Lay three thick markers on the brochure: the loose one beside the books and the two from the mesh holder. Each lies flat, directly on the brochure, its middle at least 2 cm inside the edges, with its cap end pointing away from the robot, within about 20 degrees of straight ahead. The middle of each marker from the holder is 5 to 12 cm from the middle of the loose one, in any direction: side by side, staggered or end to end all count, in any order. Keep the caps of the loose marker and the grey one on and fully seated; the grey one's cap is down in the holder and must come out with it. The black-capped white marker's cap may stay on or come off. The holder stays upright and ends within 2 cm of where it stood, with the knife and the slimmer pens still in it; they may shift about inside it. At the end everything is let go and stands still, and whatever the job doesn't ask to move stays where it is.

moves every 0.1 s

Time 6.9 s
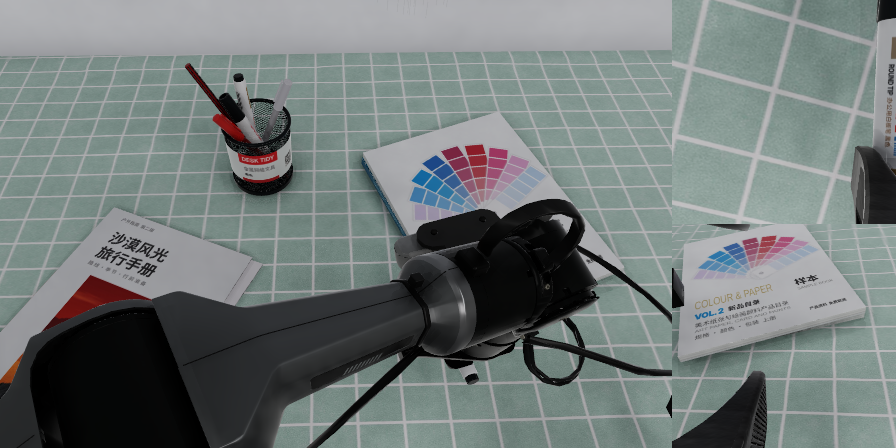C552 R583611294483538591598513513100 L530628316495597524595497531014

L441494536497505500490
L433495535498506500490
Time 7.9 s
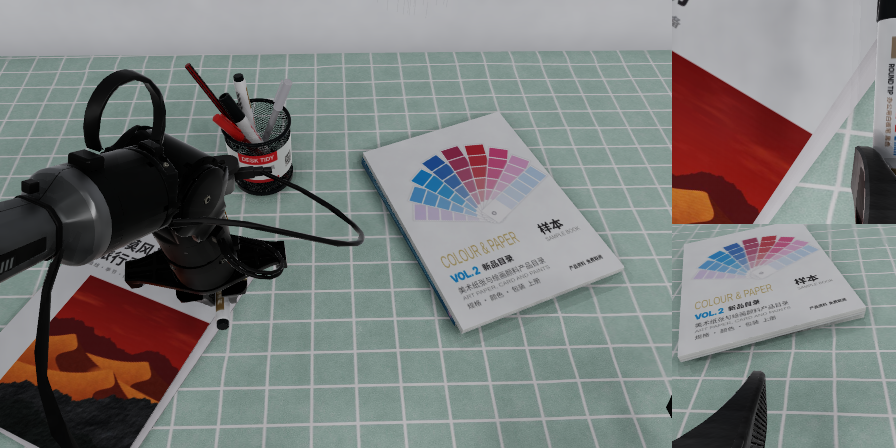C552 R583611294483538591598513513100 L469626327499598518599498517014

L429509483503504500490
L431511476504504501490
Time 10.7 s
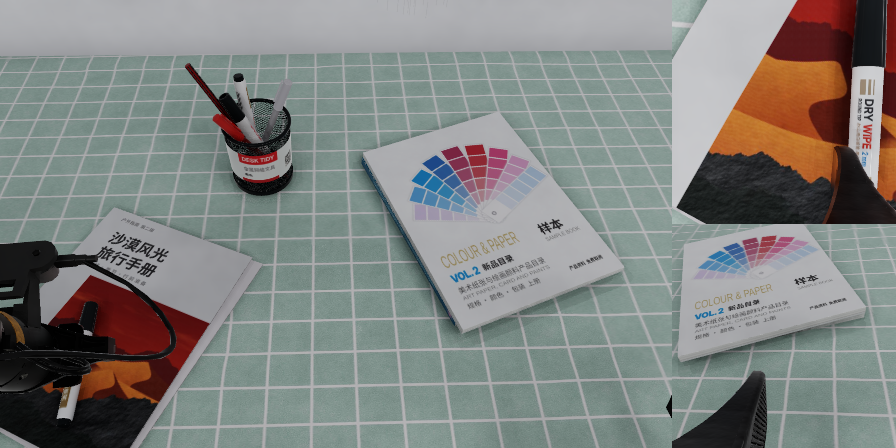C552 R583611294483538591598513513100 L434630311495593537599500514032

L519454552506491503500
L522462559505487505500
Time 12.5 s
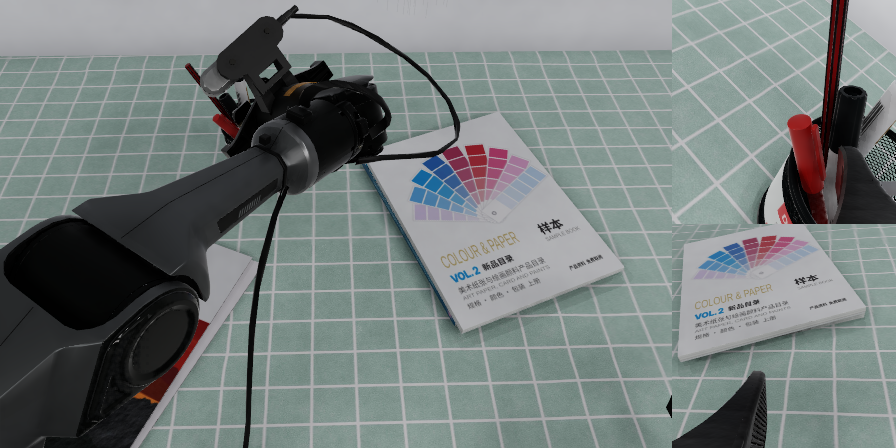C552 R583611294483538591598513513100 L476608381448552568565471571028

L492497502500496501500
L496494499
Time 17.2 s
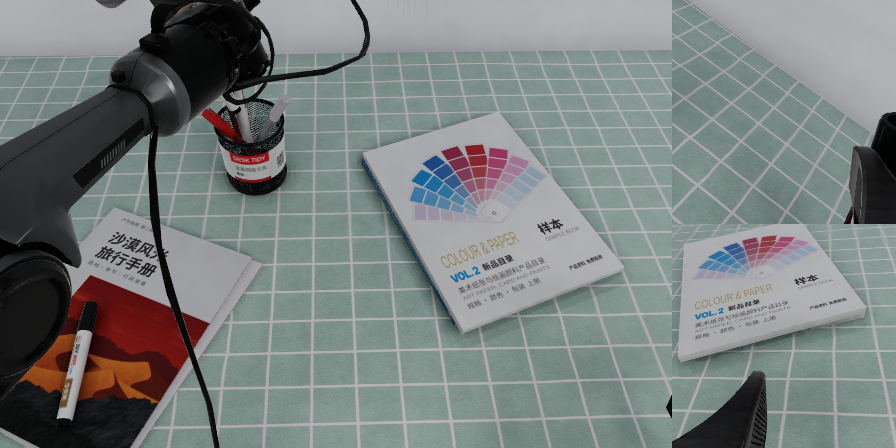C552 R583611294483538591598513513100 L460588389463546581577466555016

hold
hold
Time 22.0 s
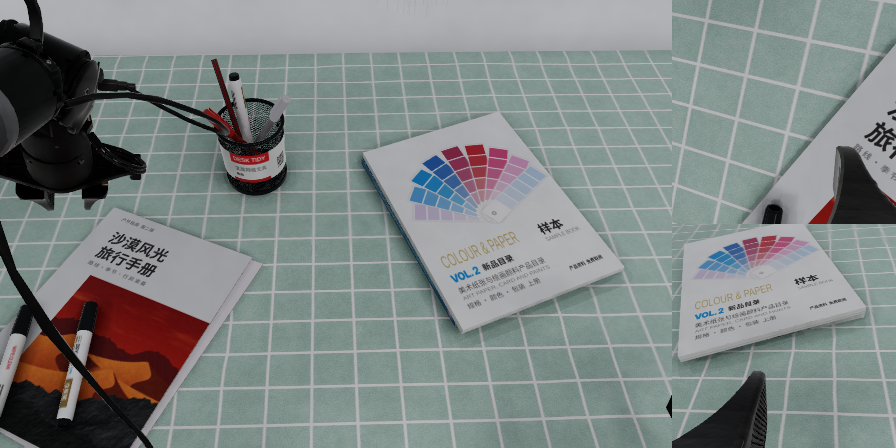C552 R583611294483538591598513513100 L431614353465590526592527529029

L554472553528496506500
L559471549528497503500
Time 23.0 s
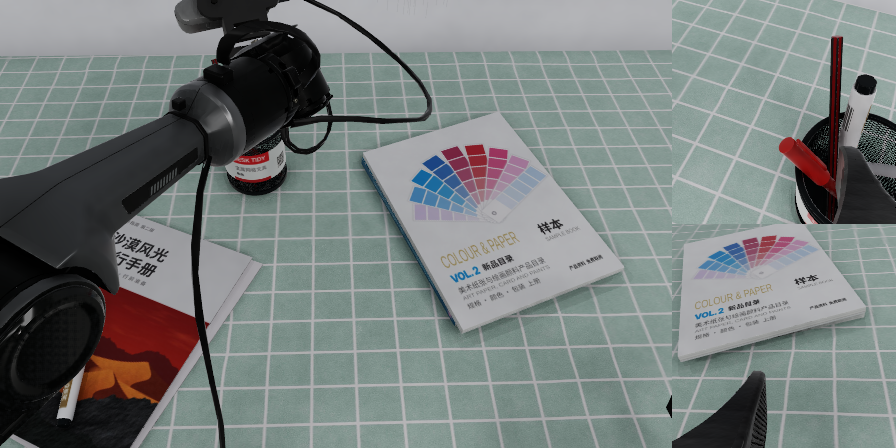C552 R583611294483538591598513513100 L475600379468562572591499541027

L498509525505501499500
L494508523503500500500
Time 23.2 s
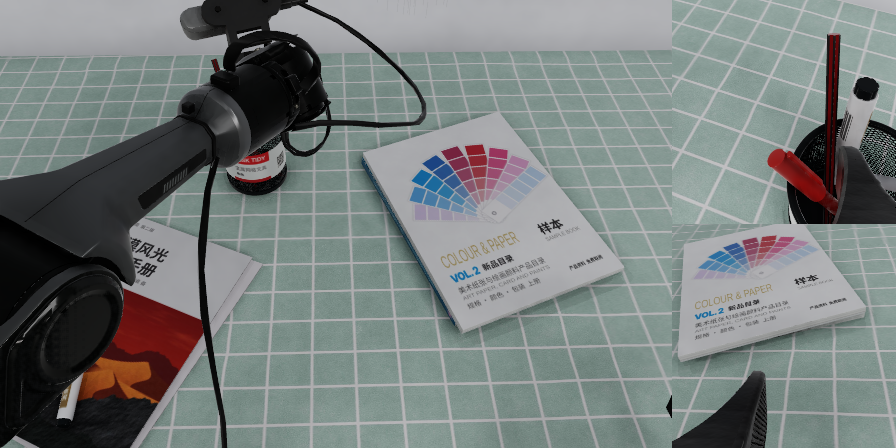C552 R583611294483538591598513513100 L474605383469561573592498540027

L496500516503500500500
L499494509504500500500
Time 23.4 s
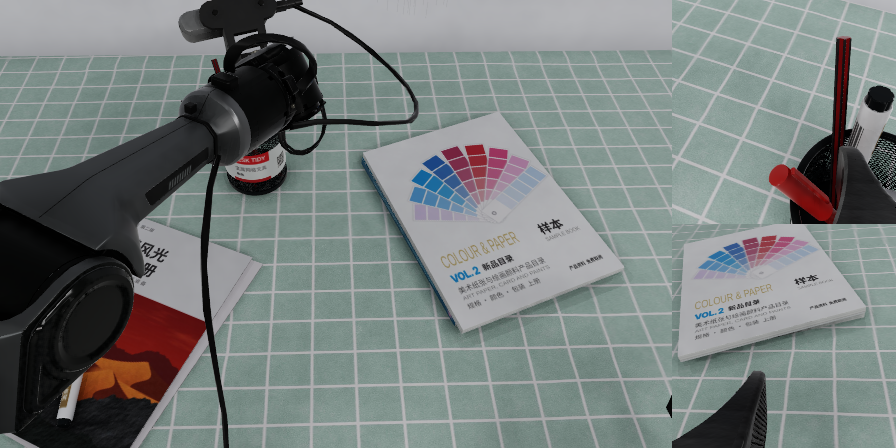C552 R583611294483538591598513513100 L473607385469561573591498541027

L501491505504501500500
L502490504503501500500
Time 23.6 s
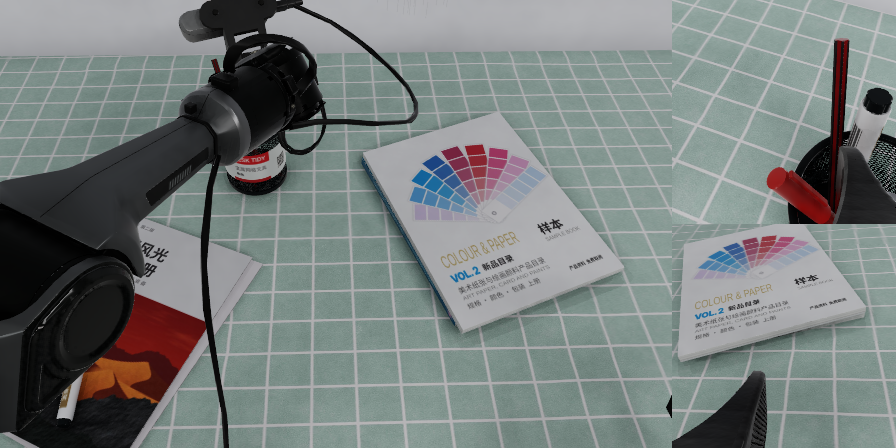C552 R583611294483538591598513513100 L473607385469561573591498541027

L501490503
L501490503
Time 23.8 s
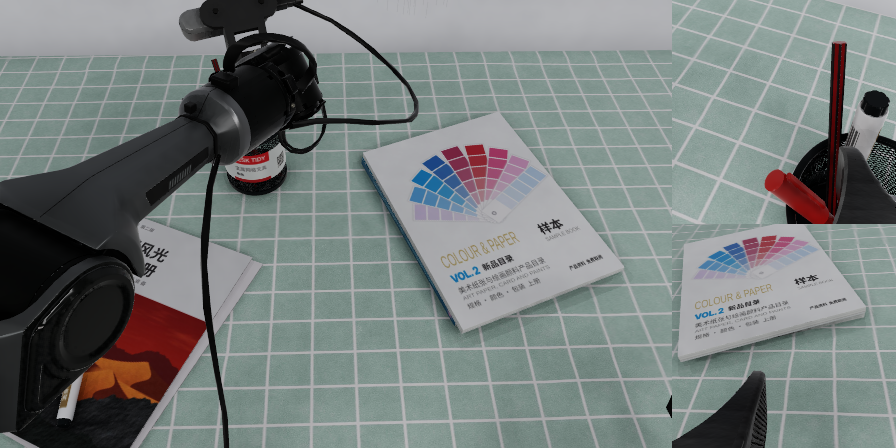C552 R583611294483538591598513513100 L473606386469561573591498541027

L500492502
L500494501
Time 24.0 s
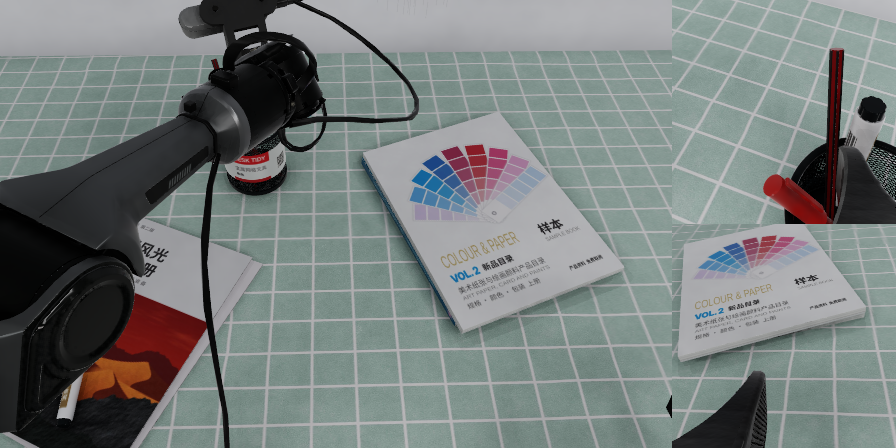C552 R583611294483538591598513513100 L473606386469560574591498540027

L500495501
L500496500
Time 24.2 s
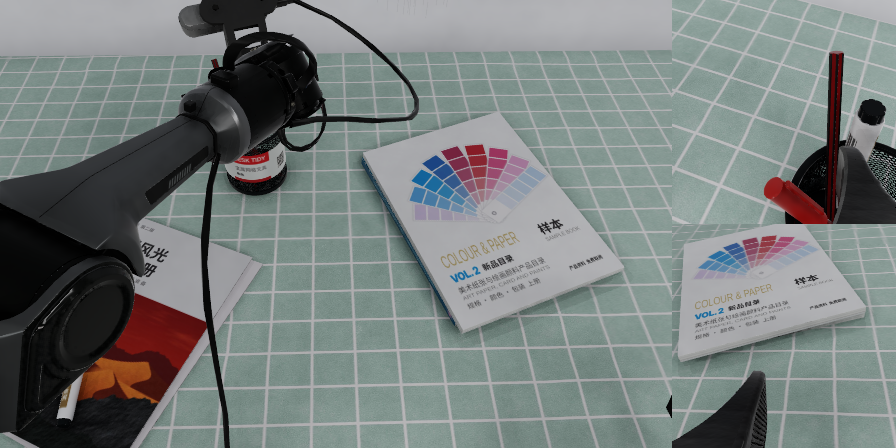C552 R583611294483538591598513513100 L473605386469560574592498540027

L501497500
L500498500
L501498500
L501498500
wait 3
L498503506500500500494
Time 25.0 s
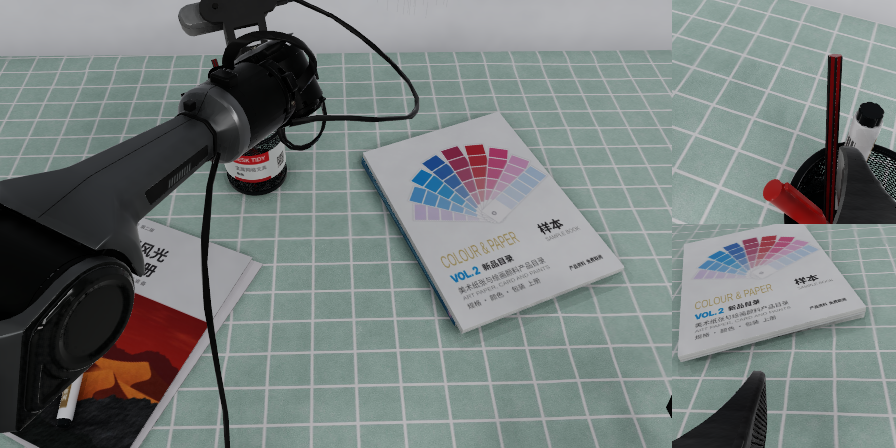C552 R583611294483538591598513513100 L474605386469559574592497540026

L496508512500500501494
L494514516
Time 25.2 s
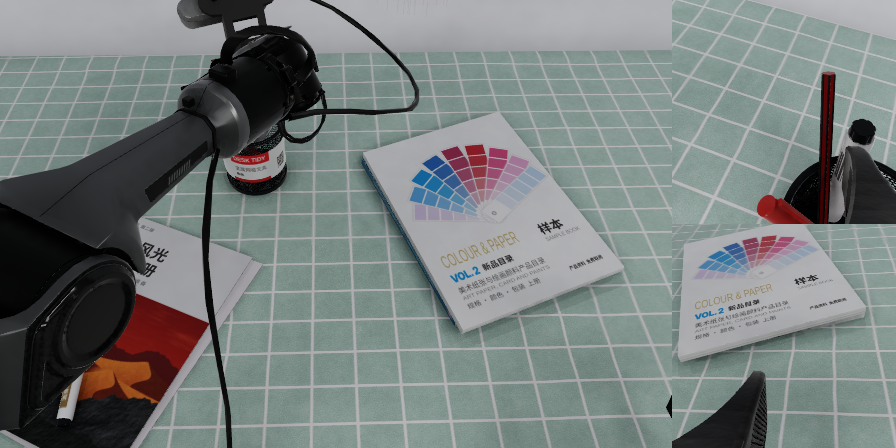C552 R583611294483538591598513513100 L474603388469558575592496540022

L492522518
L493522515
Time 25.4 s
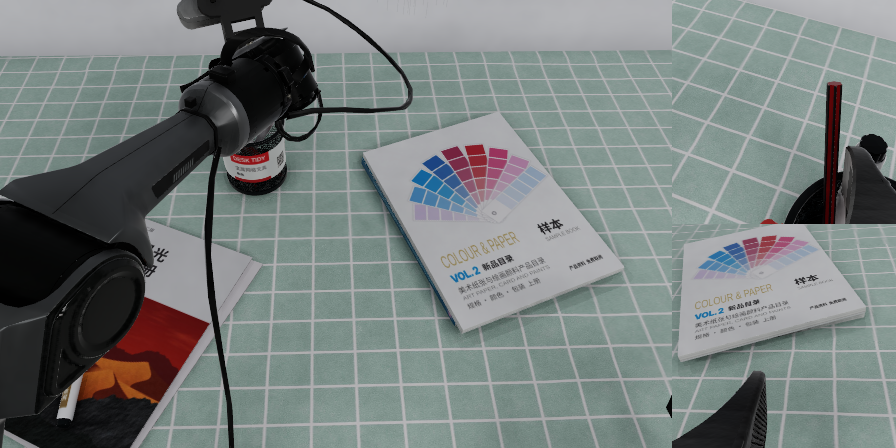C552 R583611294483538591598513513100 L472606391469558576592497540022

L494520512
L497515508
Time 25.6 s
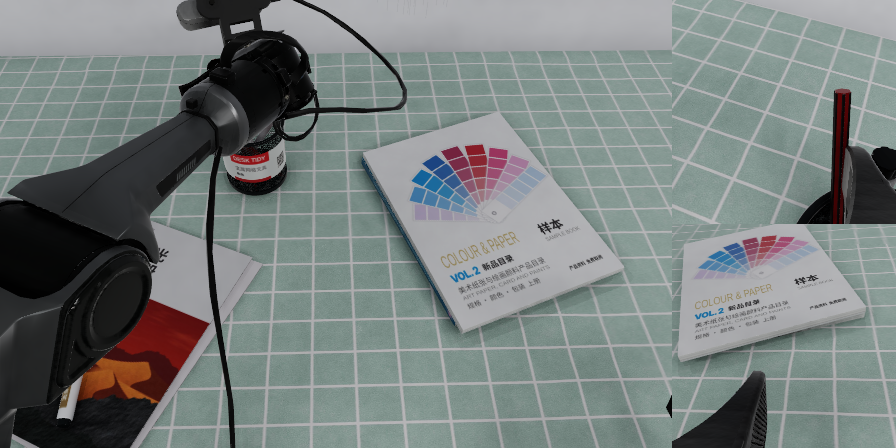C552 R583611294483538591598513513100 L471607393468557576592498540022

L499513505
L499511502498500499478
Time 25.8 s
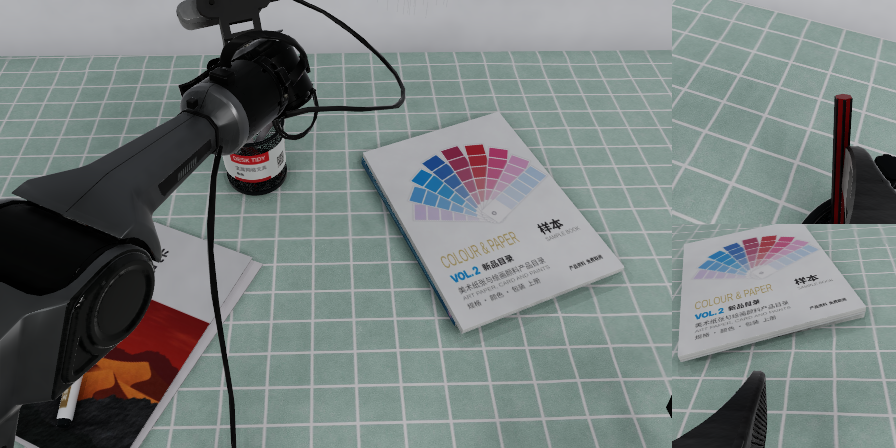C552 R583611294483538591598513513100 L471608394469557576592498540018

L500511500498500499478
L500511500498500499488
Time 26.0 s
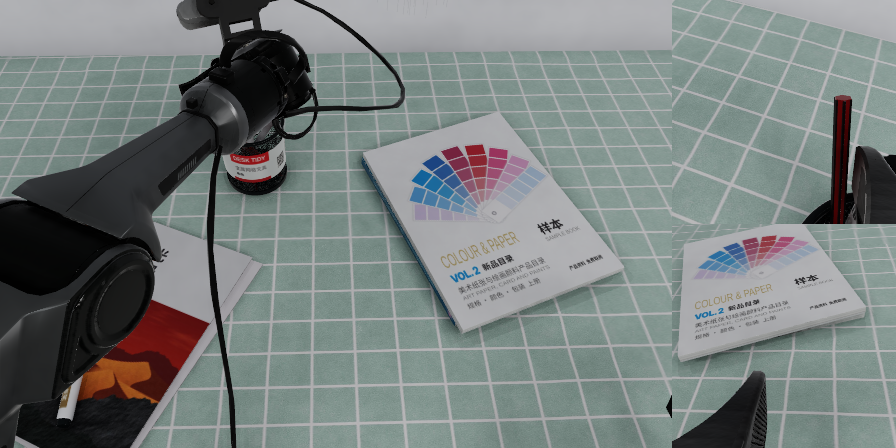C552 R583611294483538591598513513100 L471608394469557576592497540013

L500511500498500499488
L499511500498500500488
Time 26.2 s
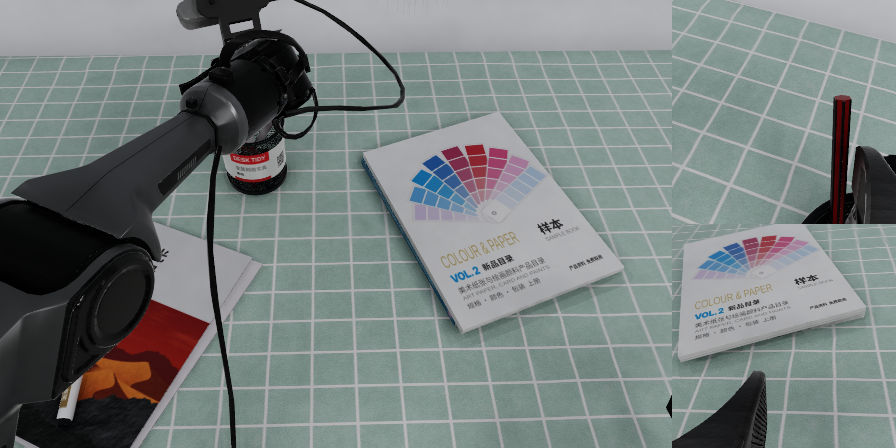C552 R583611294483538591598513513100 L471608394469557576592497540013

L499510499
L499508499
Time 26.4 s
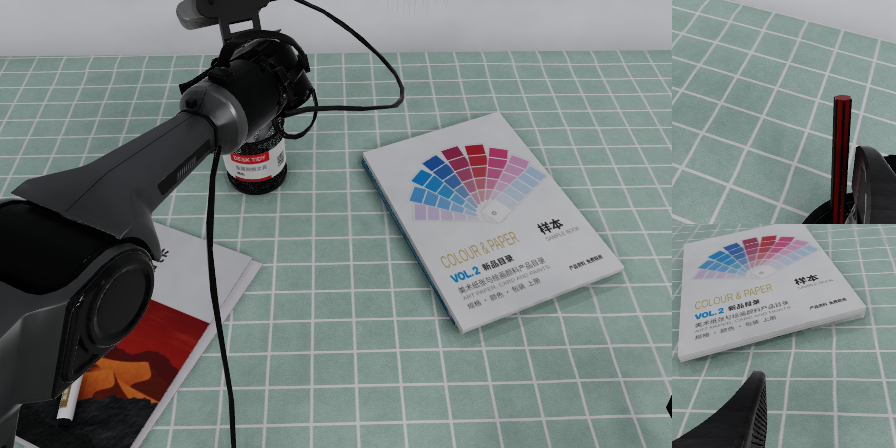C552 R583611294483538591598513513100 L471608394469557576592497539013

L499503499
L499499500
L499488500
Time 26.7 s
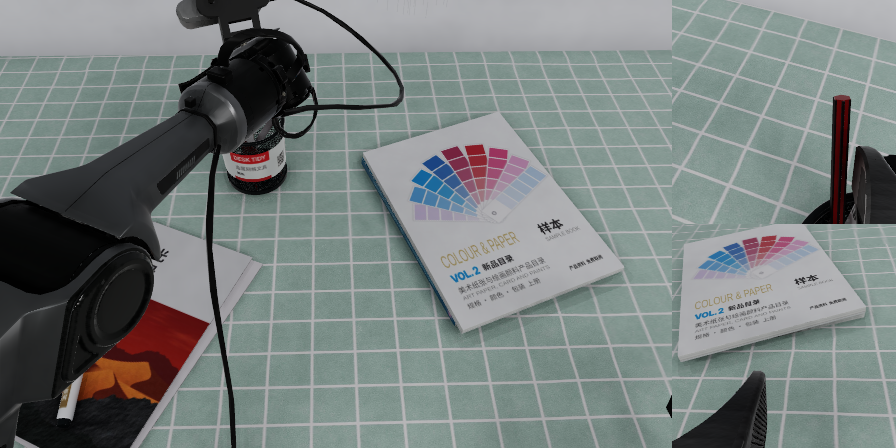C552 R583611294483538591598513513100 L471608395470558576592497539013

L498477500
L498462501499501500490
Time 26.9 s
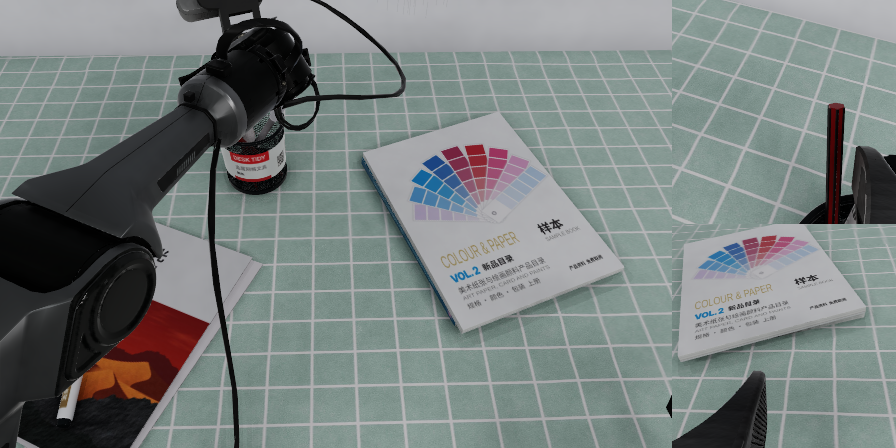C552 R583611294483538591598513513100 L471605395470559575592497538013

L497451501500504500490
L496449501501510500490
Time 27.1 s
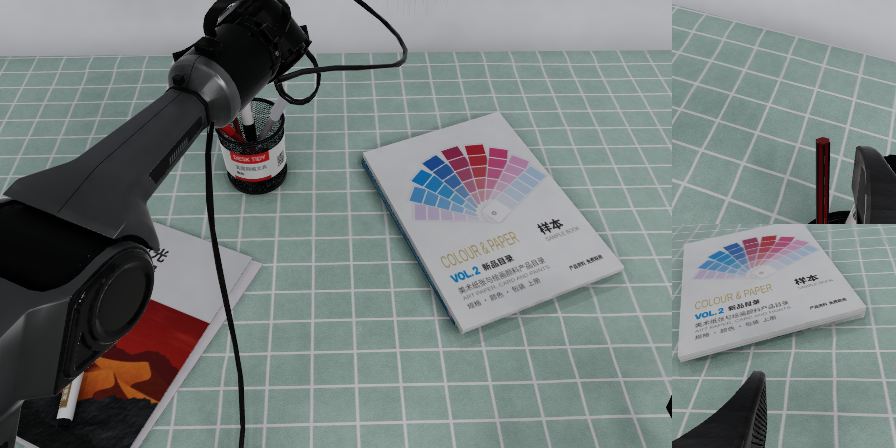C552 R583611294483538591598513513100 L471598396473559576594497535013

L497449500501515500490
L498452500502516499490
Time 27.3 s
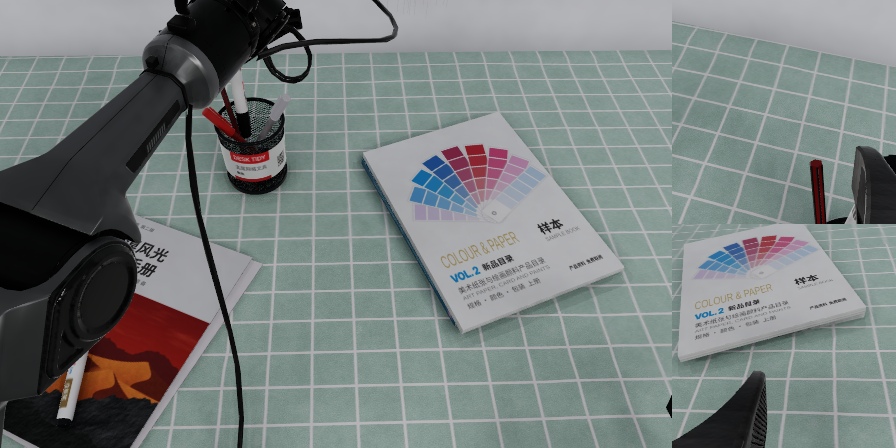C552 R583611294483538591598513513100 L470593396479561577596498528013

L500454501503516499490
L502466500503511499490
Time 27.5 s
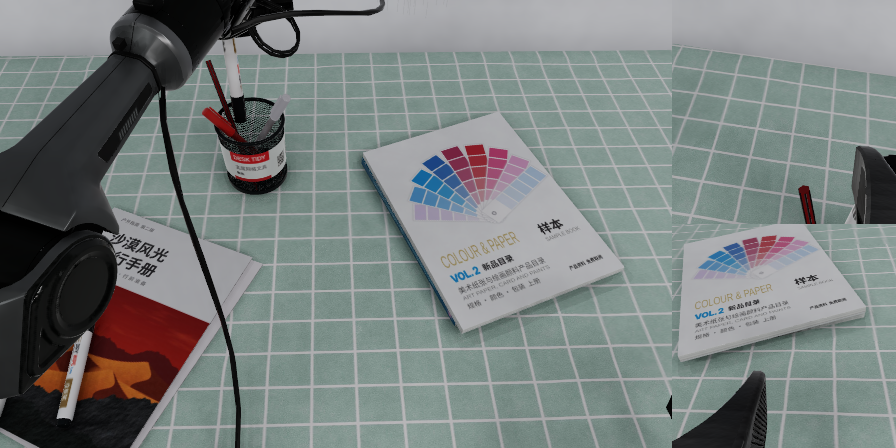C552 R583611294483538591598513513100 L470589396485561578598497522013

L502477500503506499490
L502484499503502499490
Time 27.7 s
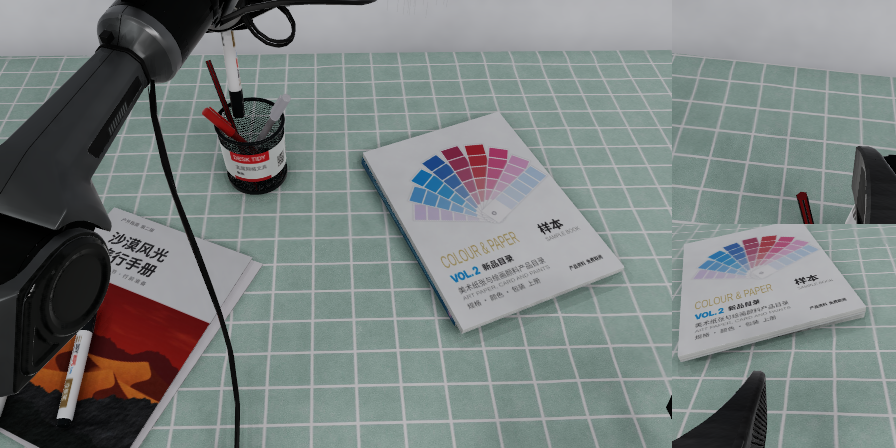C552 R583611294483538591598513513100 L470586396488561578599497517013

L502485499503501499490
L501485499503501499490
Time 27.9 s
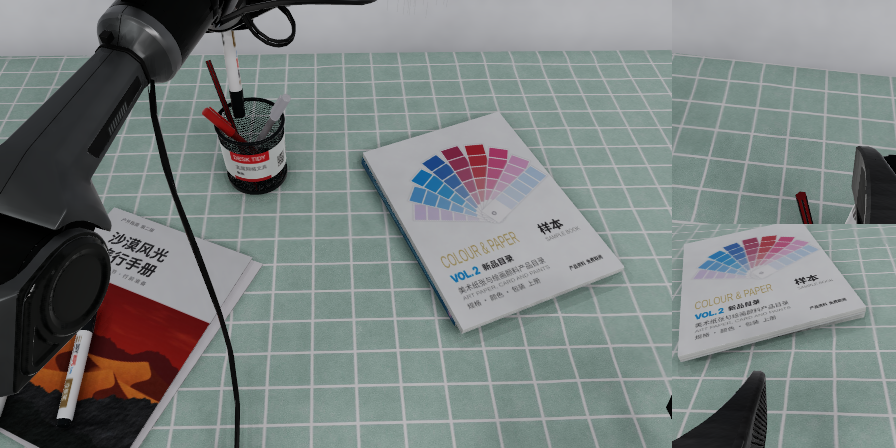C552 R583611294483538591598513513100 L470586396488561578599497517013

L501485499503500499490
L501488499
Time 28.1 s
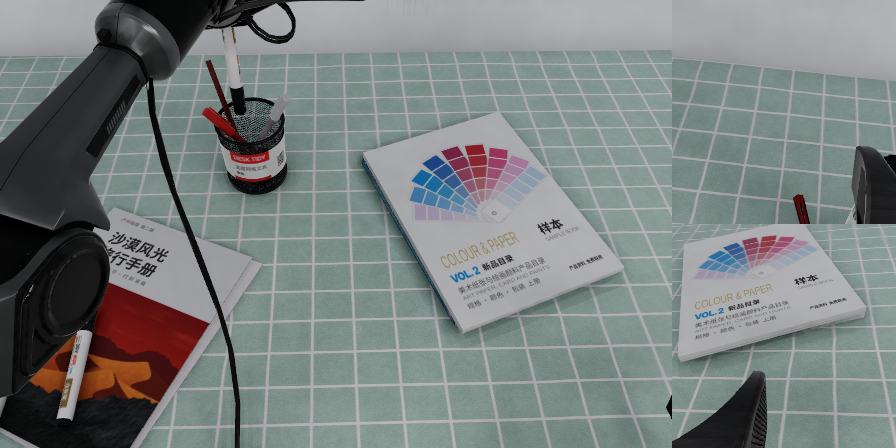C552 R583611294483538591598513513100 L470585396489560579599496517013

L501491499
L500495499
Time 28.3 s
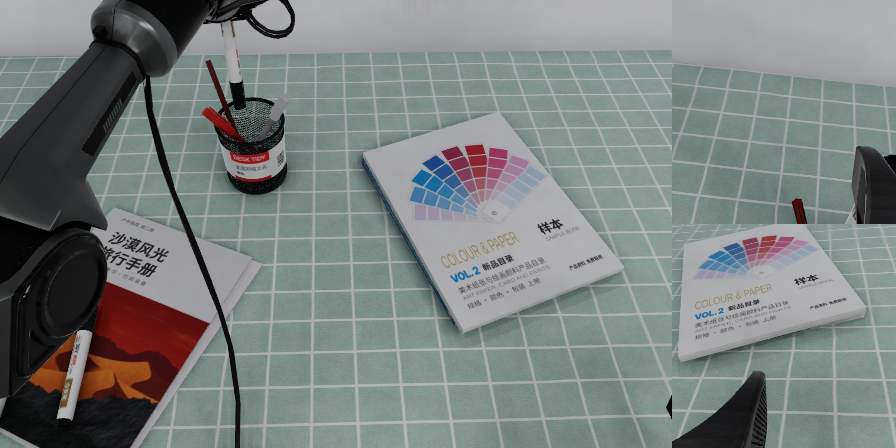C552 R583611294483538591598513513100 L470583396489559580599496517013

hold
hold
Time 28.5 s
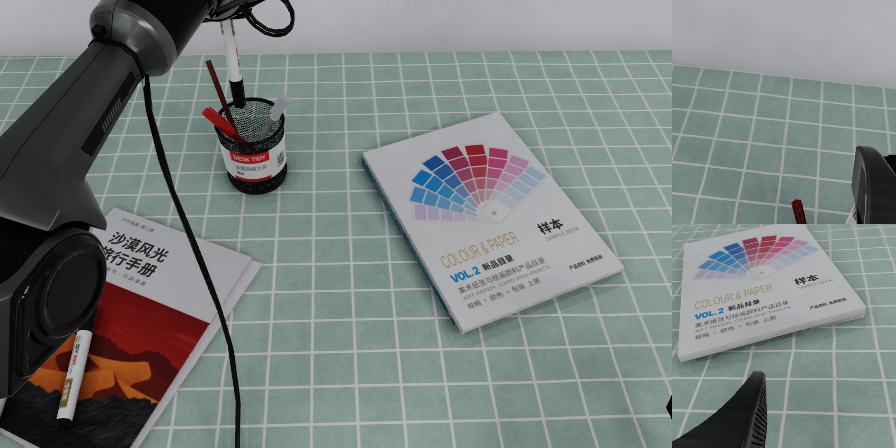C552 R583611294483538591598513513100 L470583396489559580599496517013

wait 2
L501488492501506508490
L503475484502512515490
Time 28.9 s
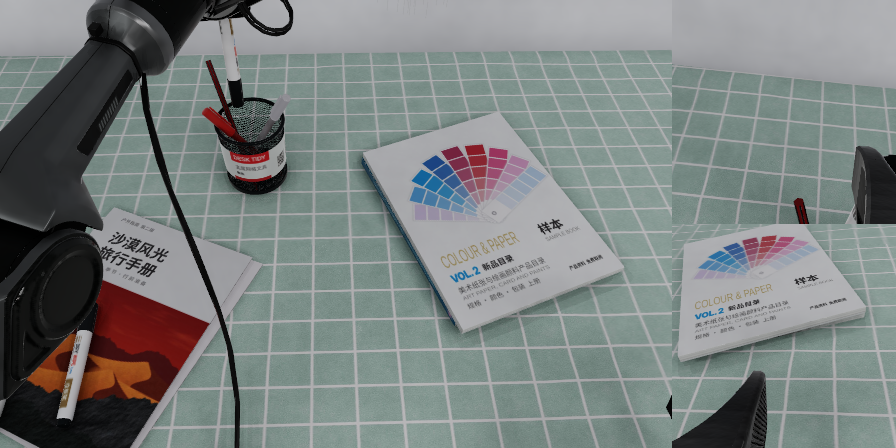C552 R583611294483538591598513513100 L470582396489559580599496516013

L504466470501521527490
L507462460501528535490
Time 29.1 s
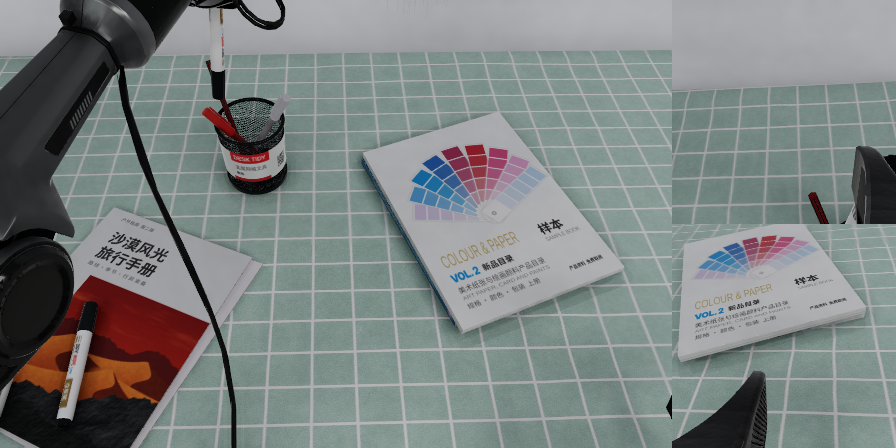C552 R583611294483538591598513513100 L470574390491557582599513502013

L506474453498532541490
L504488450496533543490
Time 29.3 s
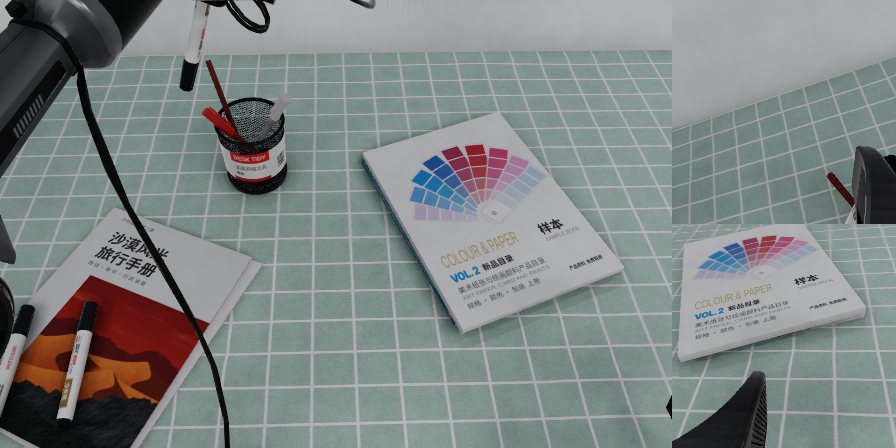C552 R583611294483538591598513513100 L471569381494556583593534484013

L502507450494532544490
L501520450492532544490
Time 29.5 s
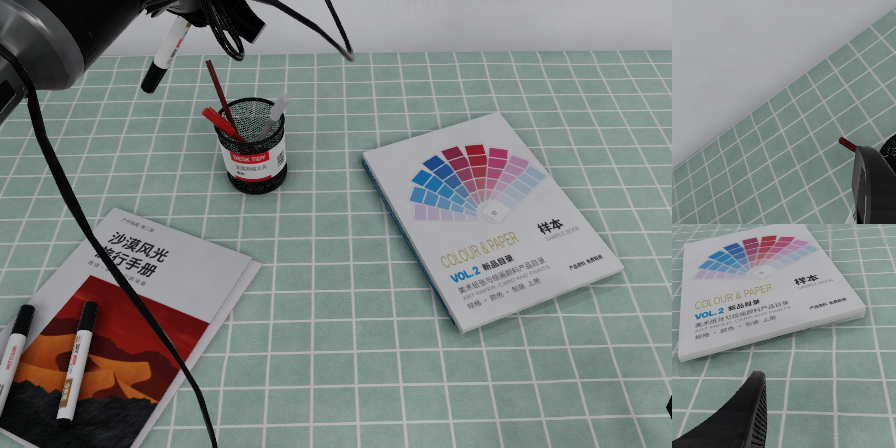C552 R583611294483538591598513513100 L471569372495558581577554466013

L499533450490532543490
L497540450489533542490
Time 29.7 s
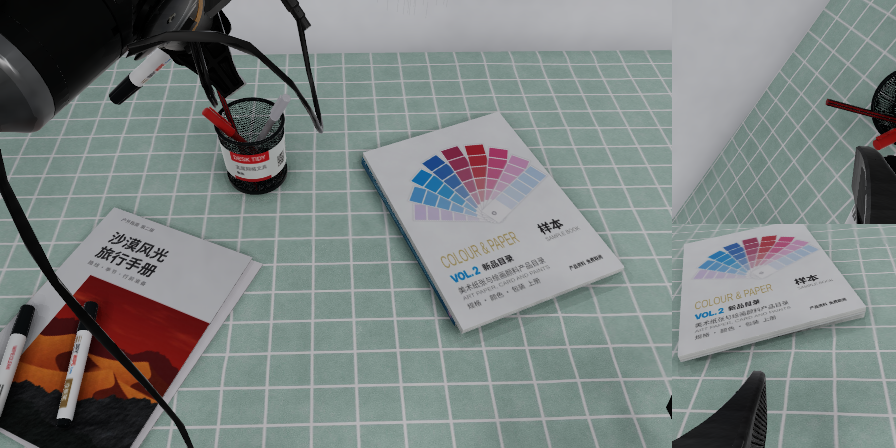C552 R583611294483538591598513513100 L470574363496562578554567450013

L495547450488534541490
L494552450487535540490
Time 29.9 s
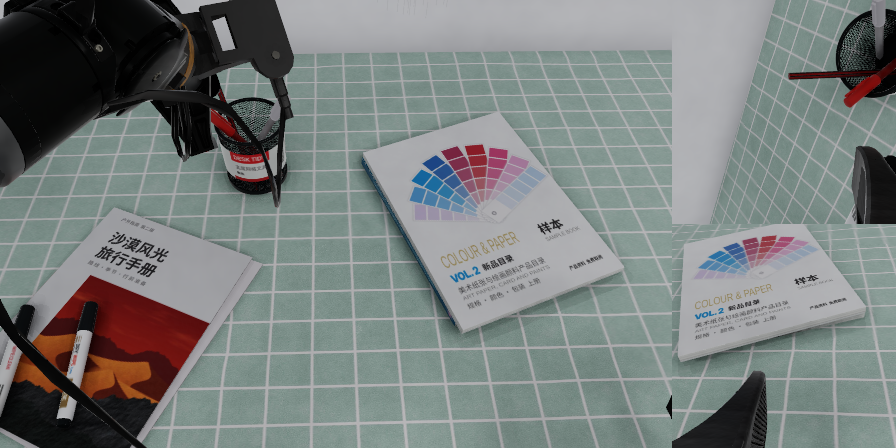C552 R583611294483538591598513513100 L469579356496566575534572439013

L493556450486535539490
L491559449485536538490
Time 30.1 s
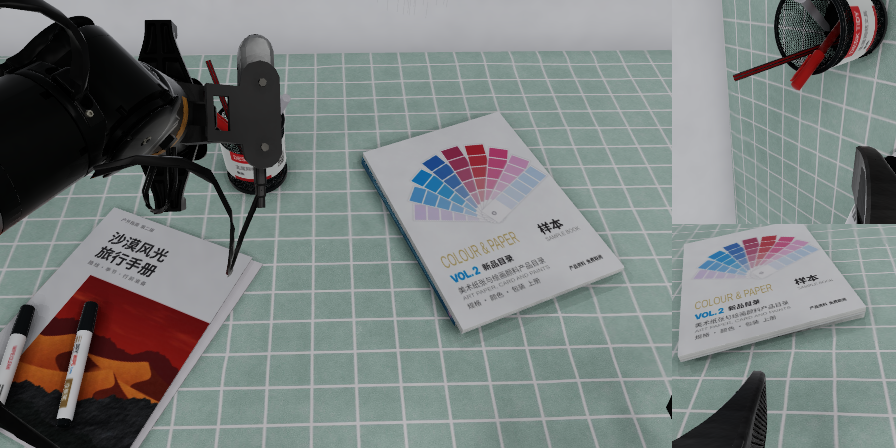C552 R583611294483538591598513513100 L467589345496572569498569428013

L489560448484537536490
L487561447484537535490
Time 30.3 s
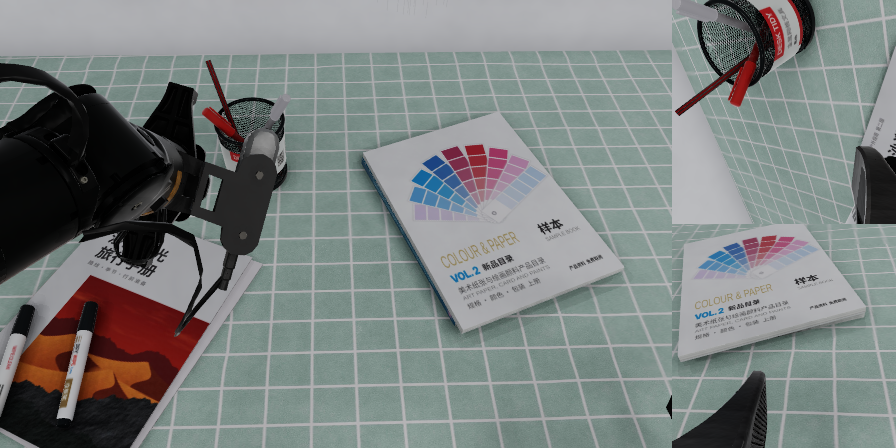C552 R583611294483538591598513513100 L464599336495578563470559425013

L485560446484538534490
L484559445483538532490
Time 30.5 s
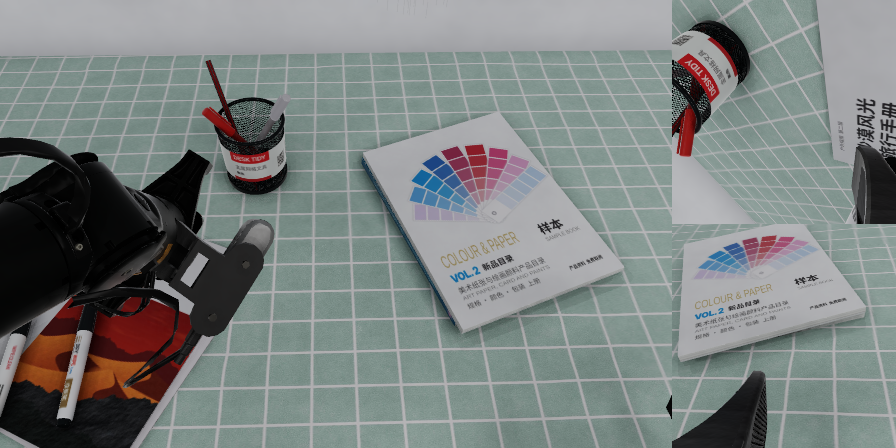C552 R583611294483538591598513513100 L461608327493582556445544429013

L480557443483540531490
L478555442482540530490
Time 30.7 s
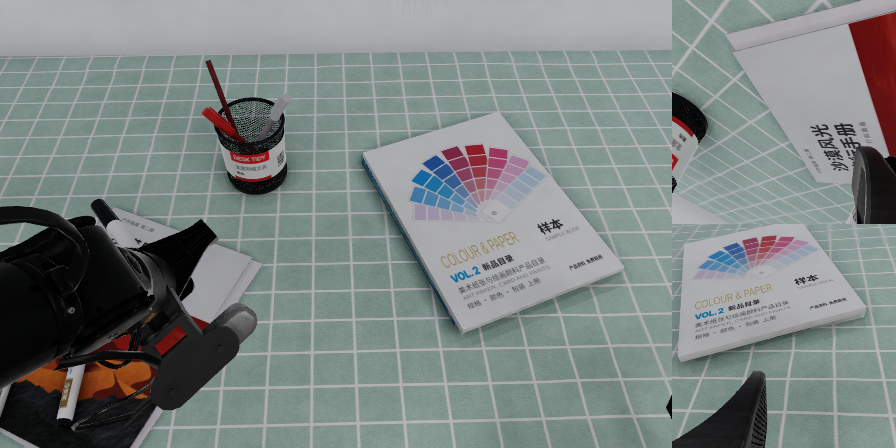C552 R583611294483538591598513513100 L458616318491586550425527440013

L476551442482540528490
L476548443483540526490
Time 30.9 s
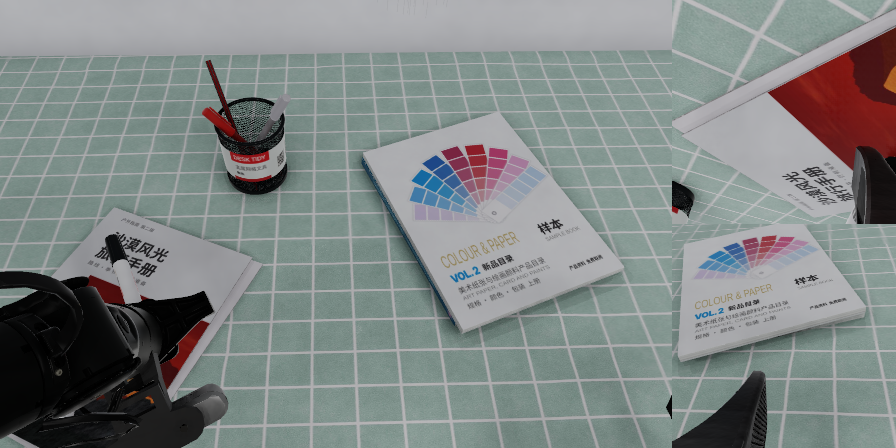C552 R583611294483538591598513513100 L454624309488589543410509457013

L480543455487531519490
L485540468491523513490
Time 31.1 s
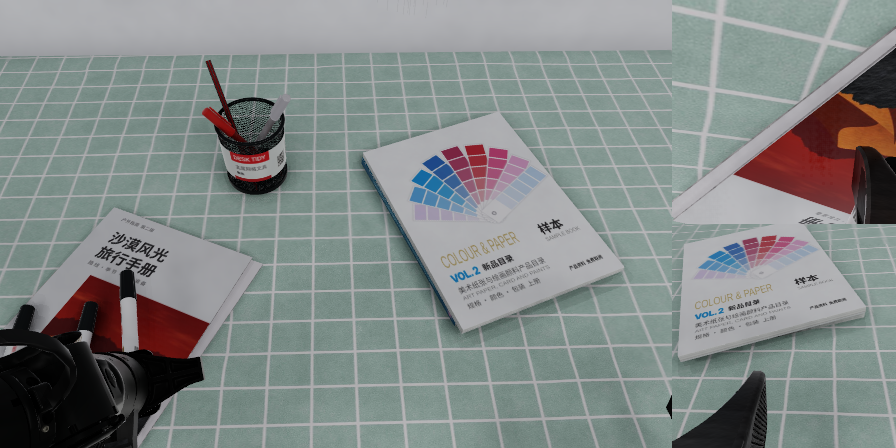C552 R583611294483538591598513513100 L451629303487591539404499471013

L492531482495512507490
L496525490497506504490
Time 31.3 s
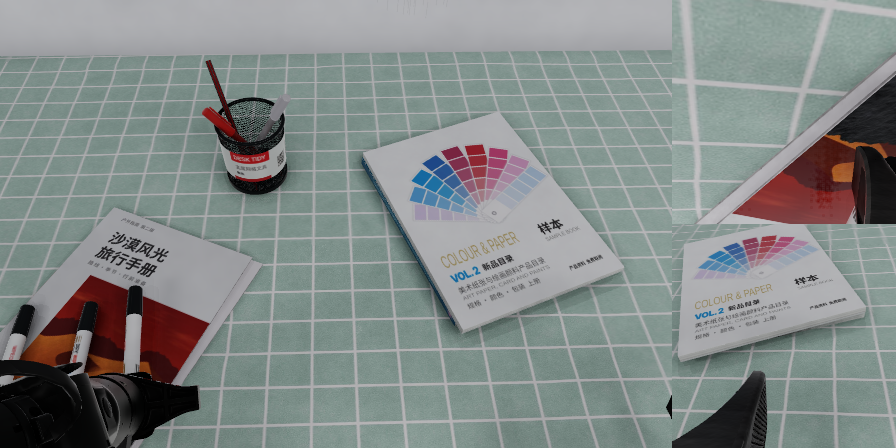C552 R583611294483538591598513513100 L450634300487591539402495480013

L497519494497502503490
L497515494497501502490
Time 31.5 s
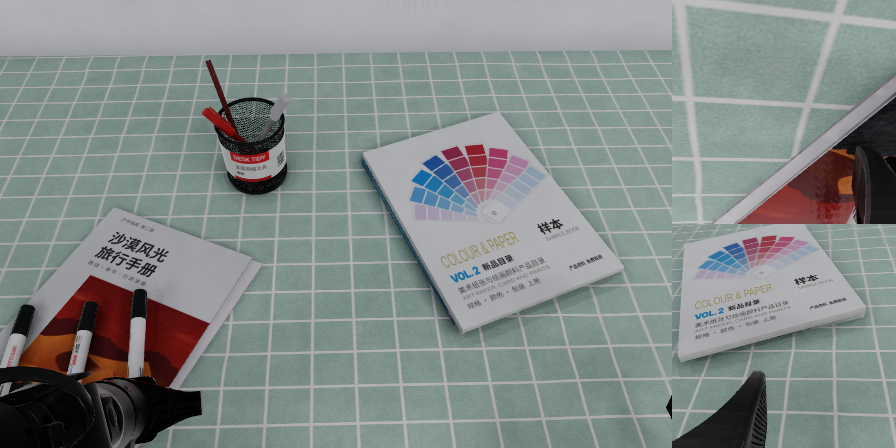C552 R583611294483538591598513513100 L450635300487591540402495481013

L496511494496500502520
L496510493496500503520
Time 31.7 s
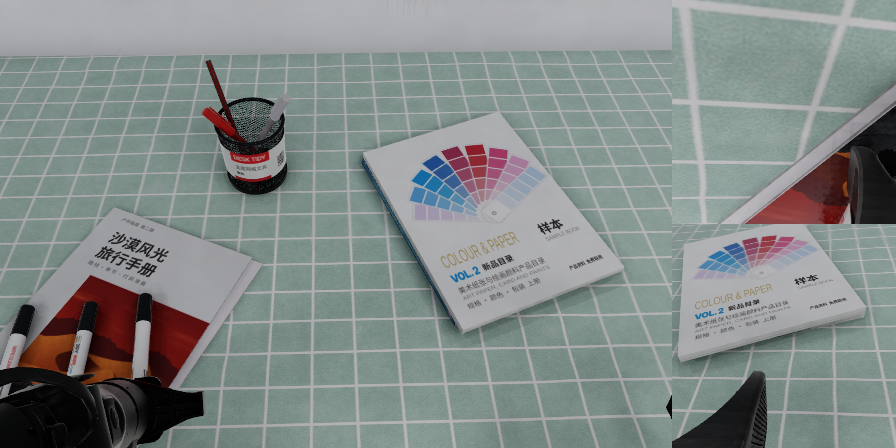C552 R583611294483538591598513513100 L450636300488591540402495481024

L495509493496500503514
L495508493496499503500
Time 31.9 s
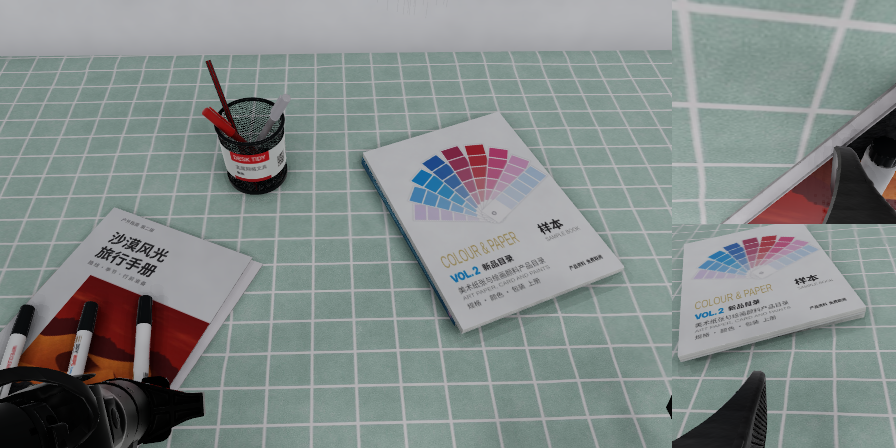C552 R583611294483538591598513513100 L450636300488591540402495481032

L495508493497500503500
L495507494497500502500
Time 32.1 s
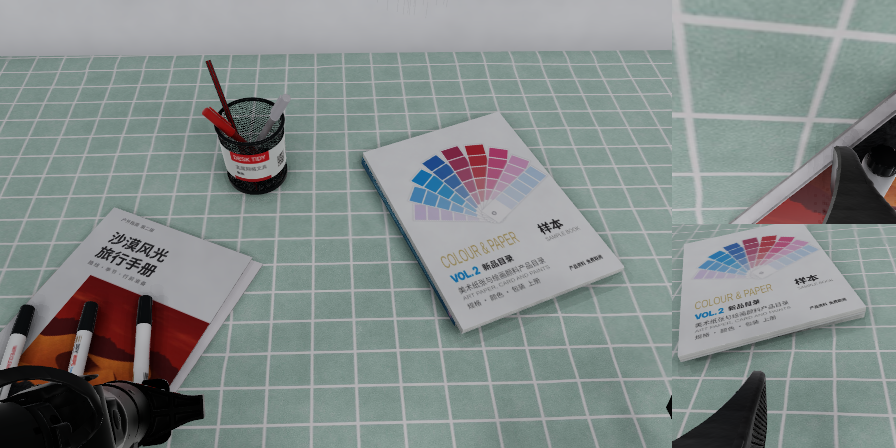C552 R583611294483538591598513513100 L450637299487591538402494481032

L497505495
L499502498
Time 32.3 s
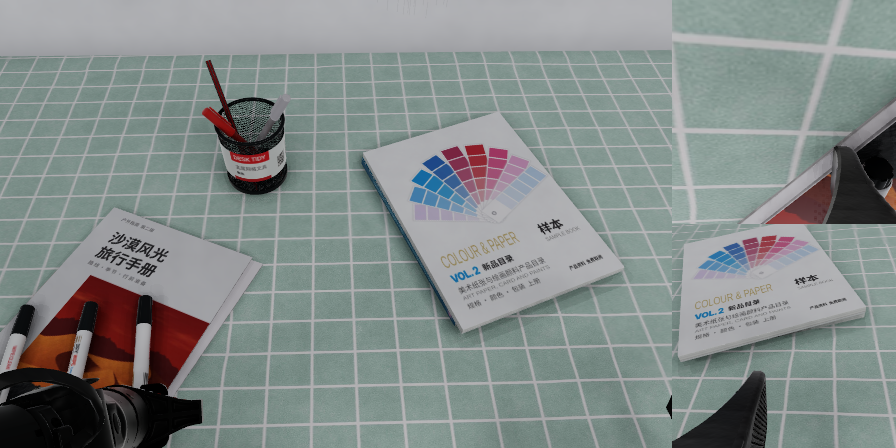C552 R583611294483538591598513513100 L449638299486592538402493481032

hold
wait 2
L500491500504500497500
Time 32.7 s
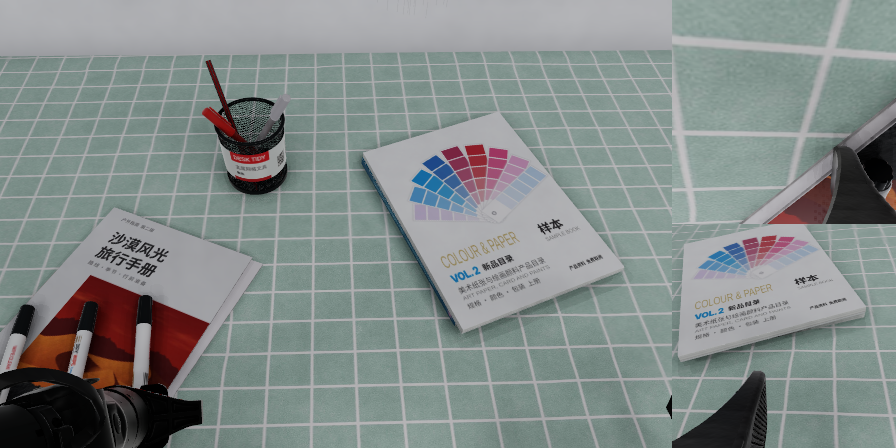C552 R583611294483538591598513513100 L449638299486592538402493482032

L501482500509500494500
L501463501517500488500
